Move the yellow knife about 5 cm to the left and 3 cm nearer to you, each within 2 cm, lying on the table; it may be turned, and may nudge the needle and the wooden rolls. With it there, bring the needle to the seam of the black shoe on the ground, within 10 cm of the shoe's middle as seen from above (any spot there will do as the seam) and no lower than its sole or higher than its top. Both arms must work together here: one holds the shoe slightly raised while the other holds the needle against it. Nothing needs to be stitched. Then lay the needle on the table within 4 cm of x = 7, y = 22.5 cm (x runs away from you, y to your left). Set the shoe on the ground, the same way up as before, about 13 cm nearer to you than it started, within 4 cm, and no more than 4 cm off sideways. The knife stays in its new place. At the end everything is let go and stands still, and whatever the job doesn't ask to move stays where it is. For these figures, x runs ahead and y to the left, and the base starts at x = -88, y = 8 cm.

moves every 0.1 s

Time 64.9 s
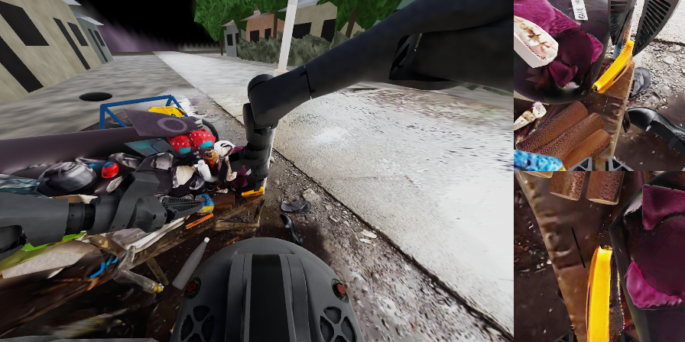C541 R498621358496599516475483595024e570508318 L452604325552563558575499434006e391555196 E500542

R498515503
R498514502
R498513500
R499508500
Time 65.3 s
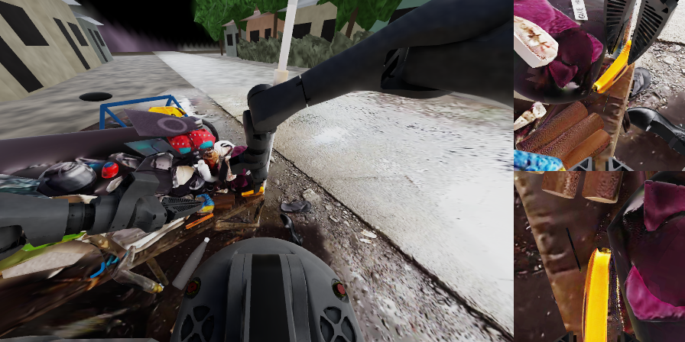C541 R497625359496599516475483595024e569511318 L452604325552563558575499434006e391555196 E500542

R499507500
R499507500
R499508500
R499508501
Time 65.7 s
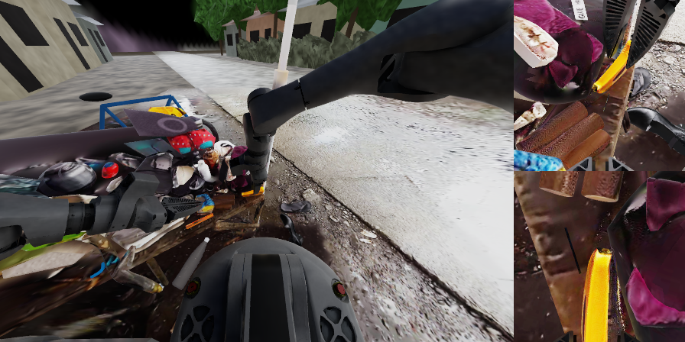C541 R497627360496599516475483595024e568513318 L452604325552563558575499434006e391555196 E500542

R499509501
R499507500
R499504500500500500495
R499502500500500500495
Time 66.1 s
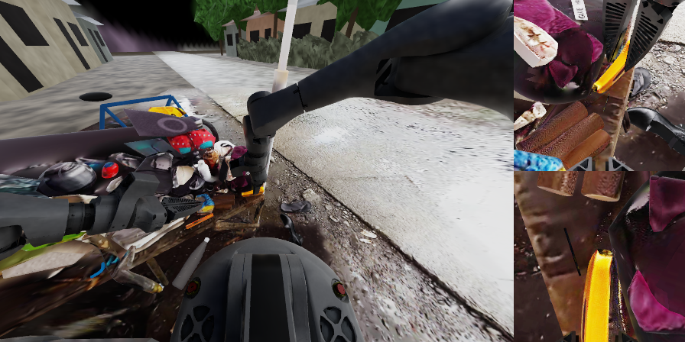C541 R497628360496599516475483595020e568514319 L452604325552563558575499434006e391555196 E500542

R499502500500500500492
R500503499499500500492
R500503499499500500493
R500502499500500500494
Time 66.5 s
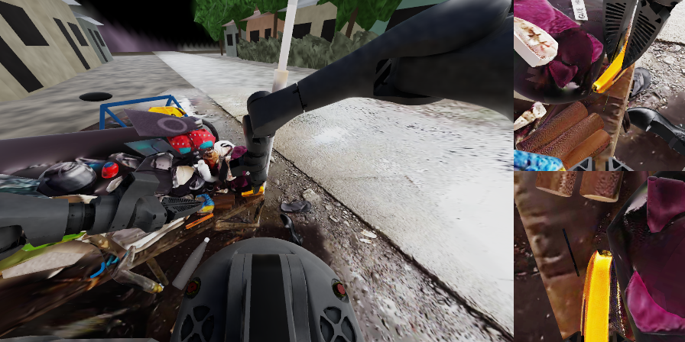C541 R497628360496599516475484595015e568514319 L452604325552563558575499434006e391555196 E500542

R500502499500500500495
R500502499500500500506
R500502499
R500502499
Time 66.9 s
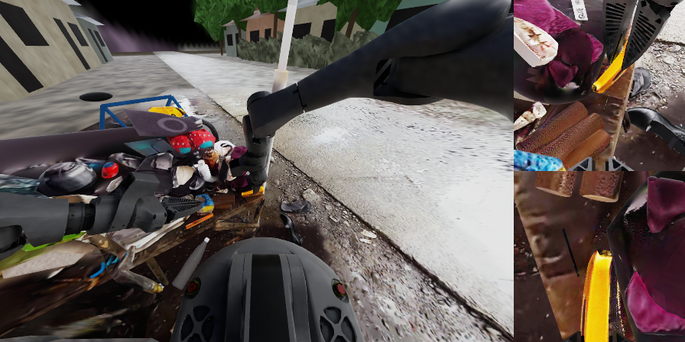C541 R497628360496599516475484595015e568514319 L452604325552563558575499434006e391555196 E500542

R500502499
R500502499
R500502499
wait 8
R501497498
R501492496
R506486488
R511482482
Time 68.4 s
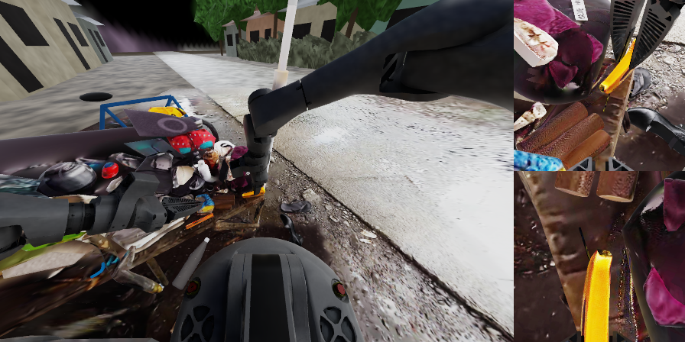C541 R499626357496599515474484595015e570512318 L452604325552563558575499434006e391555196 E500542

R519482481
R524483480
R516488488 Le498493499
R520492495502505502500 Le498493499
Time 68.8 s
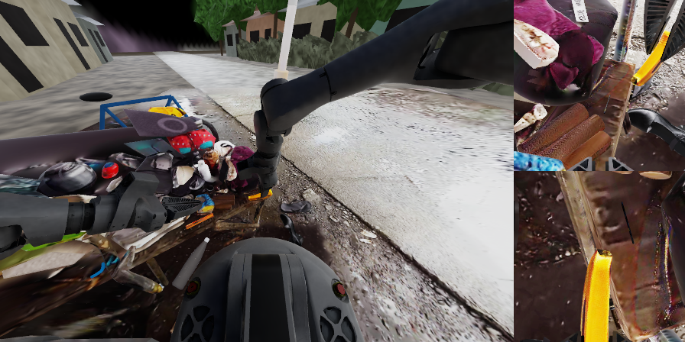C541 R506622350496599516476483596015e579508316 L452604325552563558575499434006e391554196 E500542

R529493495503508504500
R534494495503509504500
R533495497503509504500 L509507507500502500500
R535495498503509505500 L517514513500505500500
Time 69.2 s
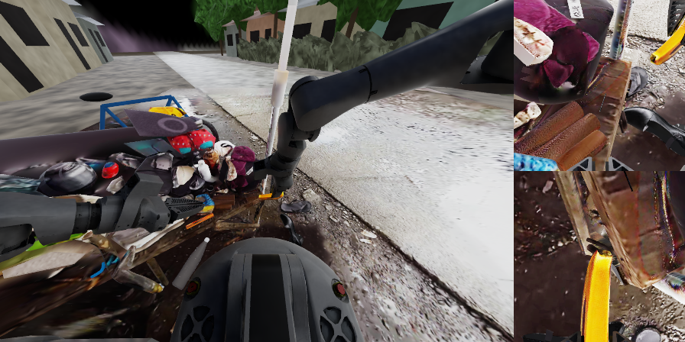C541 R518621348492597521488478597015e594509311 L455607326553563556574498433006e389554198 E500542

R535496498502508505500e540498478 L517514516501506500500
R537497498502509504500e539497475 L517513517501506501500
R533493501504509505500 L518514517501506501500
R533494500504508505500 L517512517501506501500
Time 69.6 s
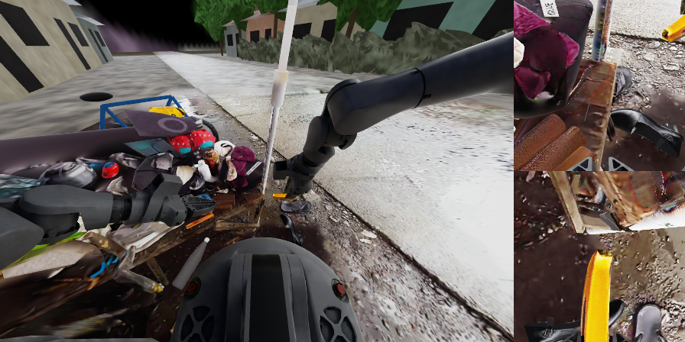C541 R533620347489596526500474597015e609510302 L463613332558563551568498426006e384554210 E500542

R519495500502505503500 L518513518501506501500
R504495502 L518513519501506501500
R499497502 L515511518501506500500
R499497501 L507504512502503500500
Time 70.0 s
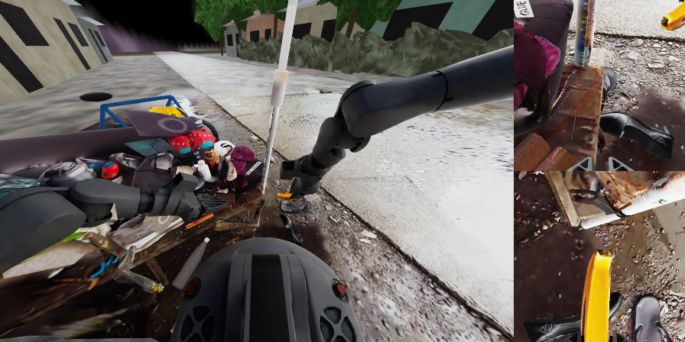C541 R536620347488596527504473596015e613511298 L470619337562563547561498421006e381554223 E500542

R499497501e498489499 L505503510502502501500
R499497501e498488499 L508507508500503501500
R499496503 L508506509
L507503509501502500500
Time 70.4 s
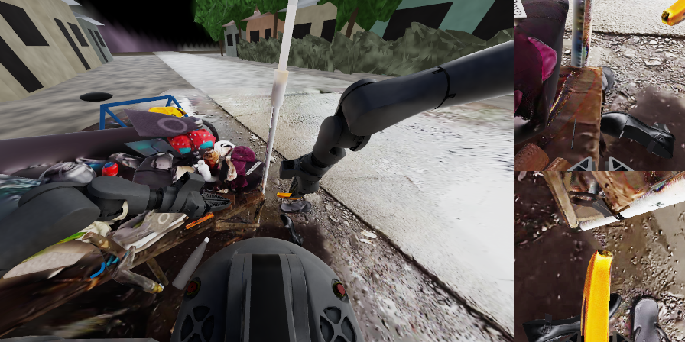C541 R536619347488595527504473596015e613509298 L473622340563564545559498419006e380553228 E500542

L506502506
L504502505501502500500
L503502505
L503502504
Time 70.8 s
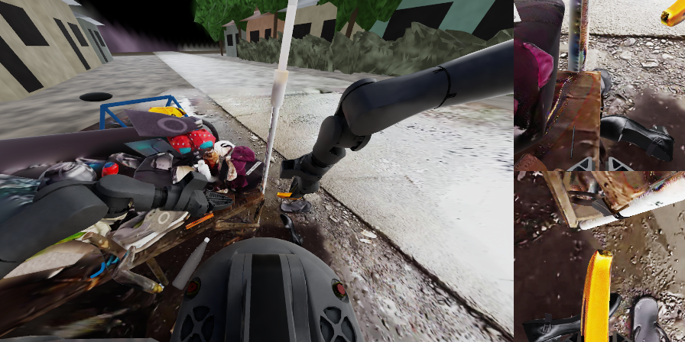C541 R536619347488595528504473596015e613508298 L475623341564563544557499418006e380553232 E500542

Re498493499 L504502504500501500500
Re498492499 L504502504
R498498502 L502500504
hold
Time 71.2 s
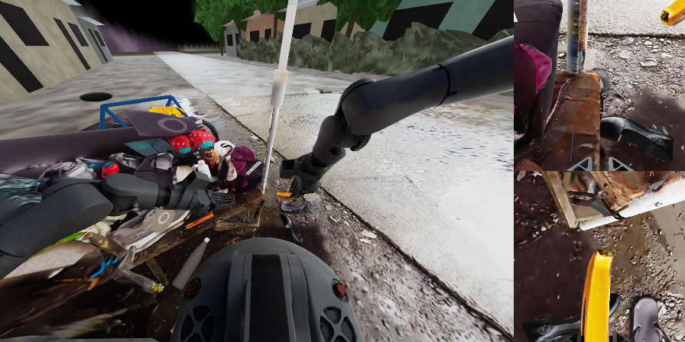C541 R536619347488595528504473596015e612507298 L476623343564563543556499417006e380553234 E500542

hold
hold
hold
hold
hold
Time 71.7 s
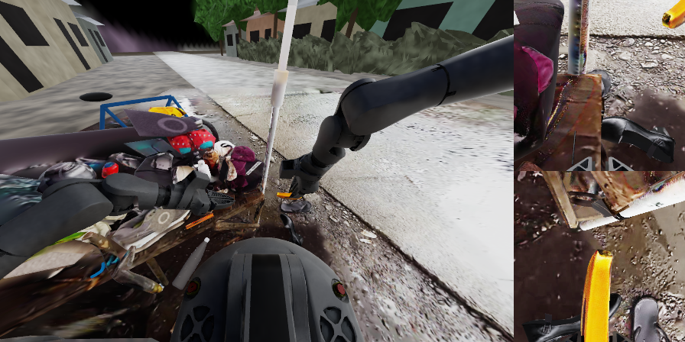C541 R536619347488595527504473596015e612507298 L476623343564563543556499417006e380552235 E500542

hold
L503505510
L505509519
L501501520
L502499519502501500500
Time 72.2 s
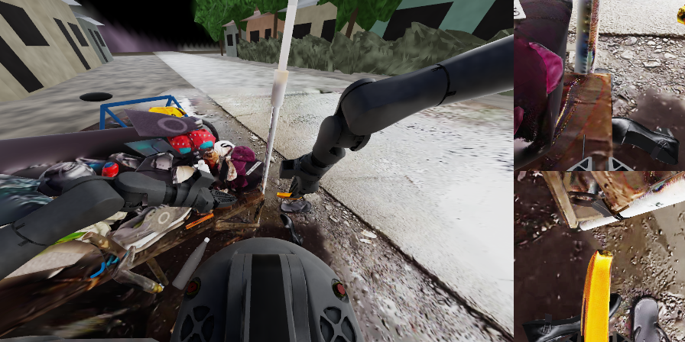C541 R536619347488595527504473596015e612507298 L478627347565563542556498417006e380553240 E500542

L505504516
L503501518
L504500515
L504500512e503510507
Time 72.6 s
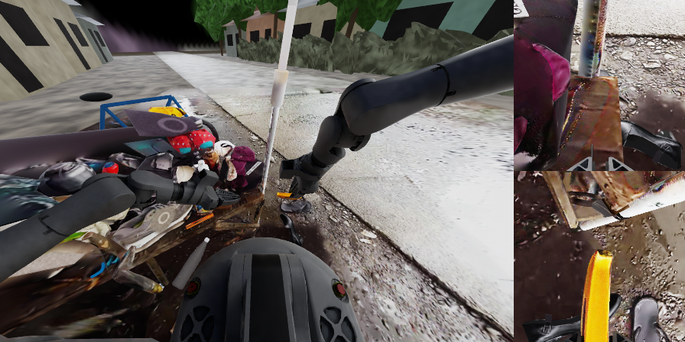C541 R536619347488595527504473596015e612507298 L480630352565563542555498417006e381554246 E500542

L503500509e503510505
L502500505
L502501503
L502502503
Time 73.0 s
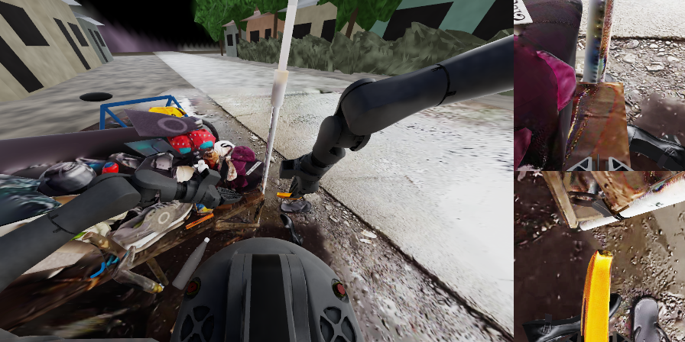C541 R536619347488595527504473596015e612507298 L482630353566563542555498417006e382557248 E500542

L502503503
L502503504
L502502505
L500501504
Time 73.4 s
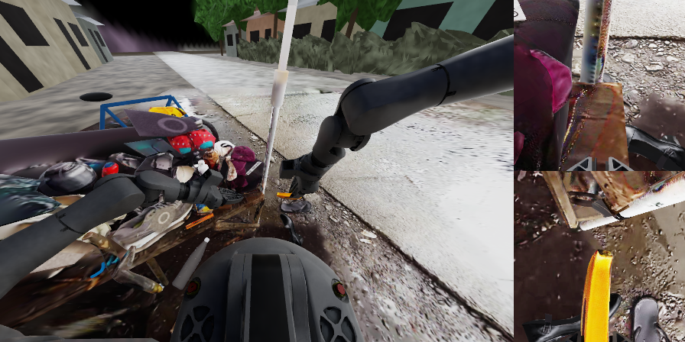C541 R536619347488595527504473596015e612507298 L483631354566563542555498417006e382558249 E500542

L498500503
L498500502
hold
hold
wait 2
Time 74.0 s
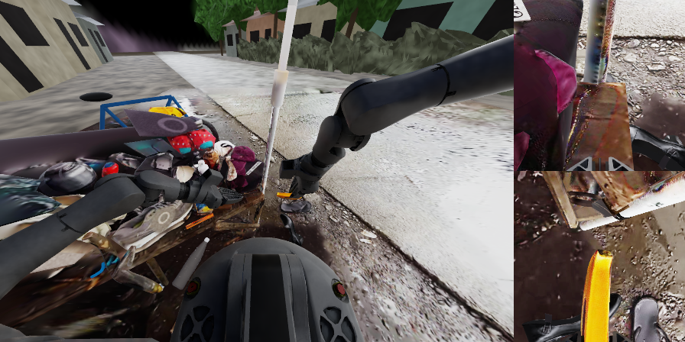C541 R536619347488595527504473596015e612507298 L483631355565563542555498417006e382558249 E500542

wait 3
L502502501
L504504503
L505505504
L504503505
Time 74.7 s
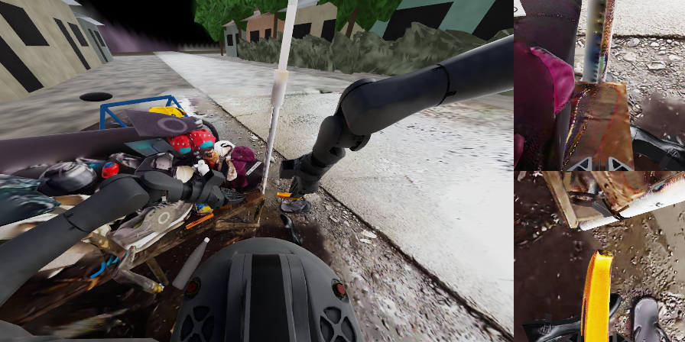C541 R536619347488595527504473596015e612507298 L484633355565563542555498417006e383559251 E500542

L503502504
L502502503
L502504502
L501504501
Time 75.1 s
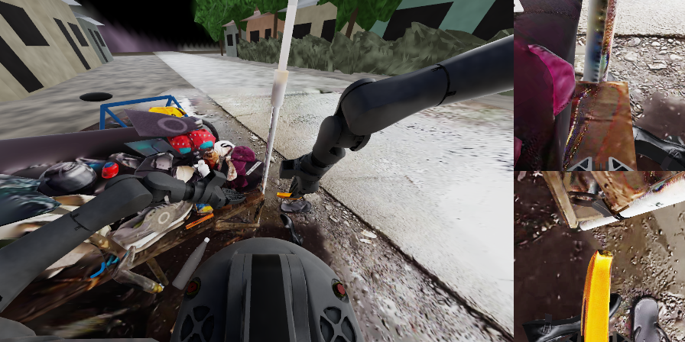C541 R536619347488595527504473596015e612507298 L485635356565563542555498417006e383561252 E500542

L499502500
L499501500
L498502499
hold
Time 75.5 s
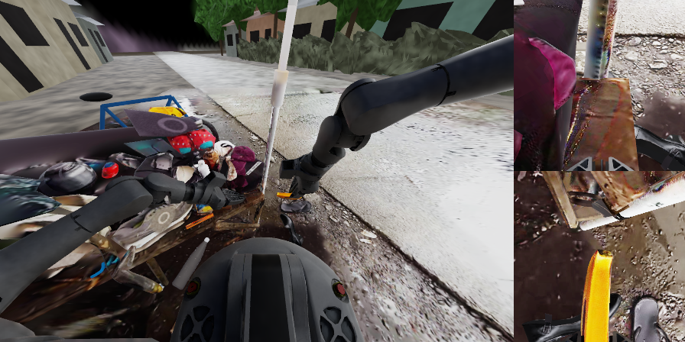C541 R536619347488595527504473596015e612507298 L485635356565563542555498417006e383561251 E500542

hold
hold
hold
L499501499
L499502499
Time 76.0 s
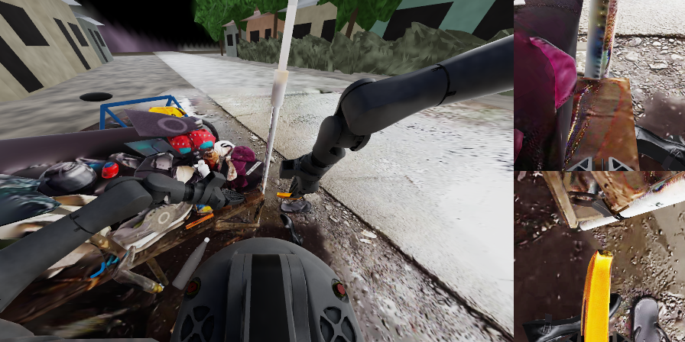C541 R536619347488595527504473596015e612507298 L485635356565563542555499417006e383561251 E500542

L499502499
L499502499
L499502499
L499502499
L499502499
L499502499
L499502499
L499502499
L499502499
L499502499
L499502499
L499502499
L499502499
